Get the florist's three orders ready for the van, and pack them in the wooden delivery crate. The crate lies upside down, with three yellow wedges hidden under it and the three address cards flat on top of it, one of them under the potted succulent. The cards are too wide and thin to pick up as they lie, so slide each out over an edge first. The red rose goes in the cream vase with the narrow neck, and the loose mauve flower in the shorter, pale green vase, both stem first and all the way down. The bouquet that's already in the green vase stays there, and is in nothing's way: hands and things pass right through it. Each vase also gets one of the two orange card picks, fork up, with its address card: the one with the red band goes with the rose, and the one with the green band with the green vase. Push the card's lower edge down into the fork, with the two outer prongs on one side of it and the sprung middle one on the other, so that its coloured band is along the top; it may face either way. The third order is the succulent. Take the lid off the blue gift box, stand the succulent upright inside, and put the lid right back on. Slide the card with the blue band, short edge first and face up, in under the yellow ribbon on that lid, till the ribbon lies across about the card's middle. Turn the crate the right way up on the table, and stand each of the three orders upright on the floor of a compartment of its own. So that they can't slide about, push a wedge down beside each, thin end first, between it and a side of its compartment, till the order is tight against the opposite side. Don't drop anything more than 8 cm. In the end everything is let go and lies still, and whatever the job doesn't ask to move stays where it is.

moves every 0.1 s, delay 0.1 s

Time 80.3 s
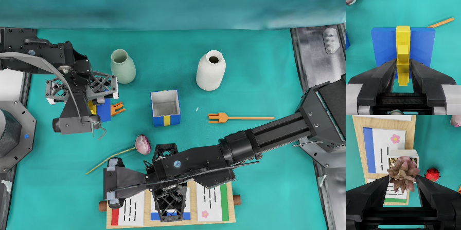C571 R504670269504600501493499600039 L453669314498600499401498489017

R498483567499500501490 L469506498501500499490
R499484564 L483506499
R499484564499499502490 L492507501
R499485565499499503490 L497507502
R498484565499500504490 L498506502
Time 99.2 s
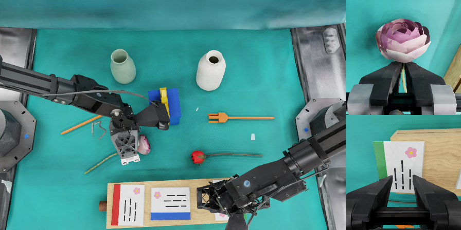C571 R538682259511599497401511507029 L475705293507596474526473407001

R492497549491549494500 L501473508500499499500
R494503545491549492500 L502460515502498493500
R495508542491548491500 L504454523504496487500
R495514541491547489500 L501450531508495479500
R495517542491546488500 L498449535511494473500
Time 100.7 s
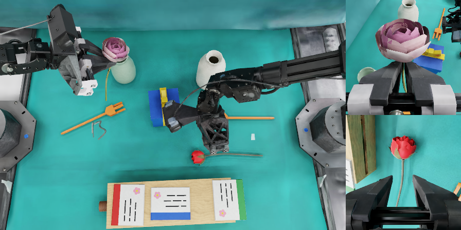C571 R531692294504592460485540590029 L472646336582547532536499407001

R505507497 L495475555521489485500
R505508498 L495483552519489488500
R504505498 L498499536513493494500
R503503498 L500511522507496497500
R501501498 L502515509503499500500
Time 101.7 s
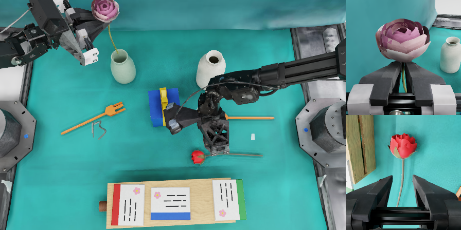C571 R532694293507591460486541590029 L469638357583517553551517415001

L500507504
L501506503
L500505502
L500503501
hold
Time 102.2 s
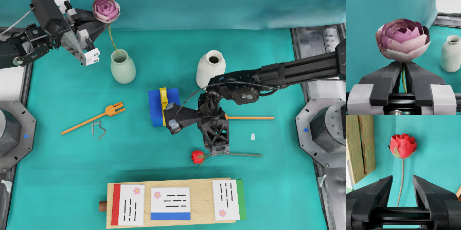C571 R532694293507591460486541590029 L470640357583517553551517416001

hold
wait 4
R501510495 L500508500
R502520491 L501516500
R502522489 L501521501
R502519489 L501524500
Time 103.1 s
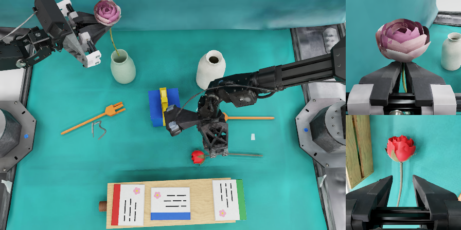C571 R532698292506591460488541590029 L470644357583518553551516416001

R501514492 L503530500499500502500
R501510494 L505535500498500503500
R502506495 L508540498497501506500
R501503496 L510541496496501507500
R501501497 L508537495495502508500
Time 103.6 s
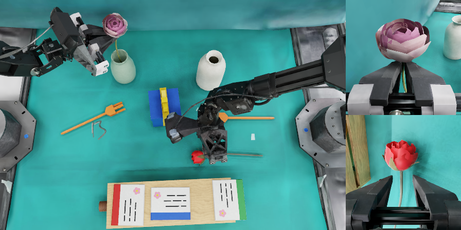C571 R533703289506591460488541590029 L471658359581523554551517416001

R501501498 L505532494495502508500
L503521495497501505500
R500500498 L502513495498501503500
L503505496
L502501497
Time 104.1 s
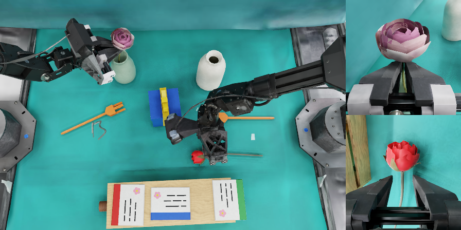C571 R533703289507591460487541590029 L472670358579533551549516414001

L502500497
L502498497
L501499497
L502498497
L502498498
L501499498
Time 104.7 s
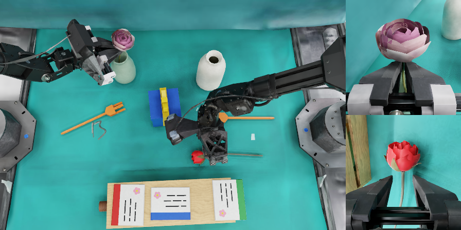C571 R533703289507591460486541590029 L472671357579534551549516414001

L501499498
L500498500
hold
hold
hold
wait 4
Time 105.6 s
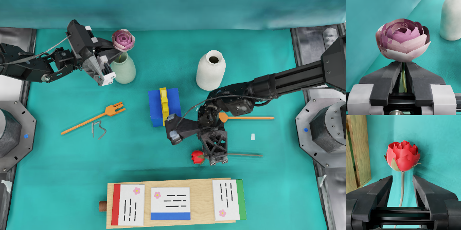C571 R533703289507591460486541590029 L473670357579533551548516414001

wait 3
R500500500500500500472 L500500500500500500540
R501500500500500500472 L500500500500500500540
R500500500500500500485 L500501500500500500532
L500500500500500500512
hold
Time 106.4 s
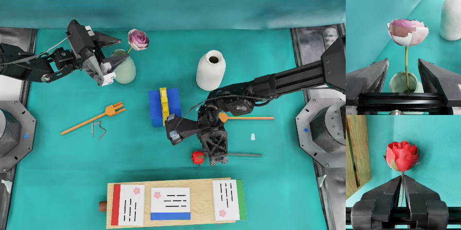C571 R533703289507591460486541590001 L473670357580533551548516414042

hold
hold
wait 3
L486494492497499505500
L472490483494498510500
R499488505 L470492478491499513500
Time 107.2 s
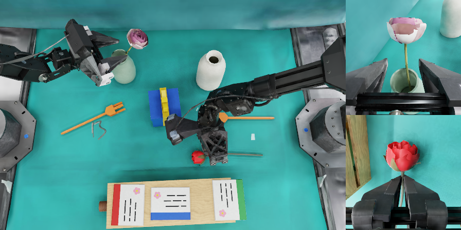C571 R533703289507591460486541590000 L470669355578537551548516414043

R498475510 L476498476488500513500
R496463518503502506500 L486512472480502515500
R492455525506505513500 L493522467473503516500
R493451530510510521500 L499526467472503519500
R497451533513513526500 L500525469474503522500
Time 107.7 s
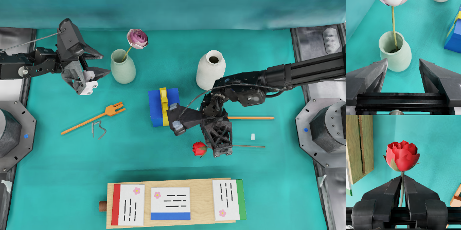C571 R533692294499593464484536592000 L461673344566566536545503411043

R499452536514515529500 L501526471478503527500
R499453536514515529500 L500526472480503529500
R499454538514515529500 L501525473484502531500
R499455538514515530500 L501523474487502532500
R499455540513516530500 L501522478492502530500
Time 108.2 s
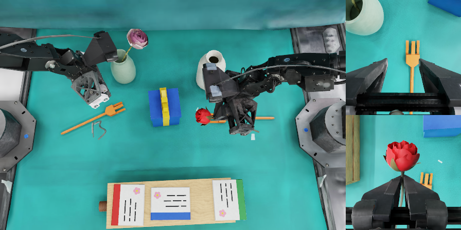C571 R532671309454588487493511599000 L459686331532594507547491412043

R500455541513516530500 L500521481495502528500
R500453543512517530500 L501518488498502519500
R501453545512517530500 L502516493499502511500
R501453547513517530500 L503513498500501505500
R501453548513517529500 L504509500
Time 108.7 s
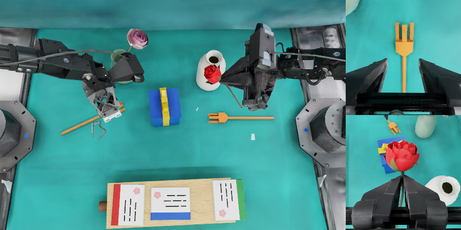C571 R532651326420558516515494599000 L458695324501600500546500411043

R501453549513516528500 L504504500
R502453550513516528500 L505501499
R502459547511514525500 L504499500
R503466543510512522500 L504499500
R501486529507507513500 L504498500
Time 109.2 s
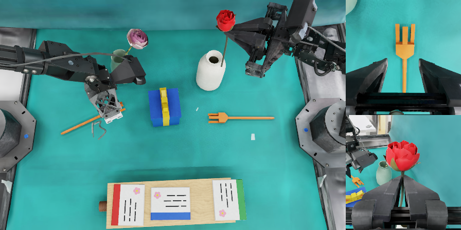C571 R533630346411516542540488591000 L458697324500600500547500411043

R500500517504504507500 L504498500
R499508507501501503500 L502499499
R499510504
R499507503
R499504504
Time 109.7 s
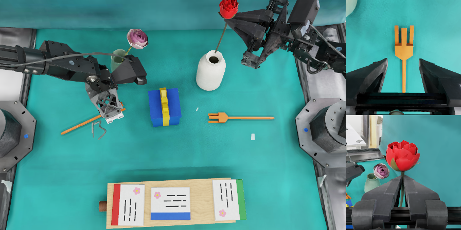C571 R533630351411506546545486588000 L459697324500600500546500411043

R499503503
R499502503
R499502503
R499501503
R499501503
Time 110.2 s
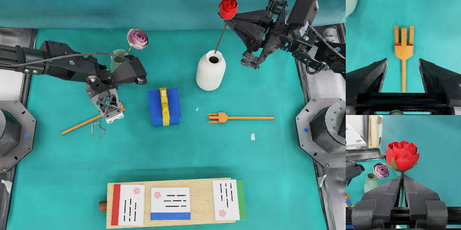C571 R533631351412506546545487588000 L459697324500600500546500411043

hold
hold
hold
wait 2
R500506500500501500500 L500512500
R500513499499501498500 L500524499
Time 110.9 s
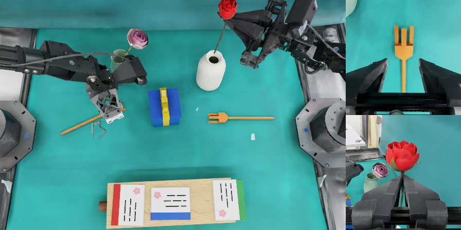C571 R533631352412506547546488588000 L460697324500600500546500411043

R500521499 L499526499
R499526496 L496523499
R498532496500499498500 L496516499
R497537496500498497500 L496512499
R496541497499499496500 L495508499
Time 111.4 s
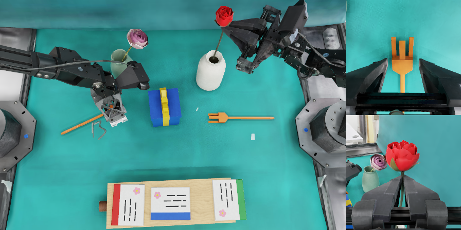C571 R533641353413508548547488587000 L461705324501600501546500411043

R495543497498499495500 L494505498
R495545496497498493500 L495503499
R496545496496498492500 L495503499
R498540496496498492500 L495503498
R501534496496499493500 L495502498
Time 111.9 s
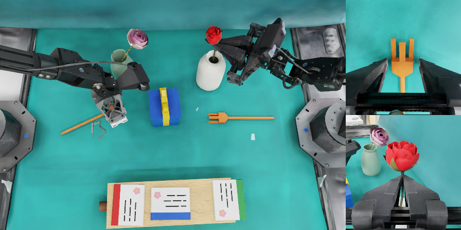C571 R531659353413518547545488588000 L461706324501600501546500411043

R502523496498499496500 L496502499
R503517496 L498501499
R502509496
R502505496
R503503497
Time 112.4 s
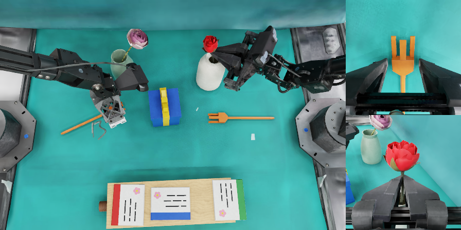C571 R530667353414522546544488589000 L460707324500600500546500411043

R502502497
R502502497
R502502496
R501501497
R501500498
R500500498
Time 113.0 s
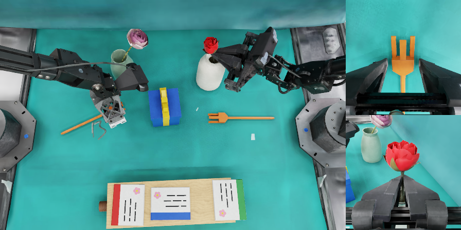C571 R531668352414523545544488589000 L460707324500600500546500411043

hold
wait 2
R499499499500500500522
R500499500500500500522
R499499500500500500515
R500500500
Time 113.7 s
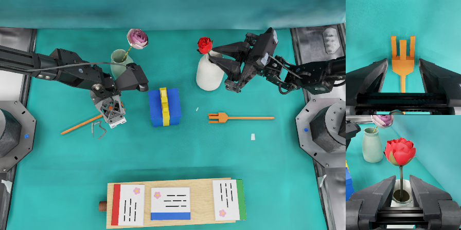C571 R531668352414523545544488589020 L460707324500600500546500411043

hold
hold
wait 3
R514496493497501494500
R528493485494501489500
R534495474495499488500
